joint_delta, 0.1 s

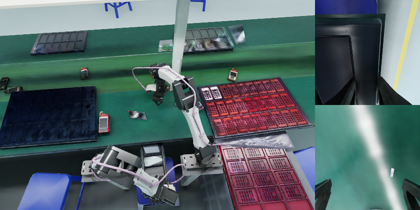R joints 24 139 116 -72 -5 -49, 403 -66 43, -12 4 -99, 95 -29 -13, 90. L joints -115 119 52 -23 0 -29, -127 -12 -58, 0 0 -100, -100 -6 0, 26. Camera -197 -23 938, 53 -2 -85, -6 -100 -1

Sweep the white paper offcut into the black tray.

R491545583441504486500 L496495498495498497474
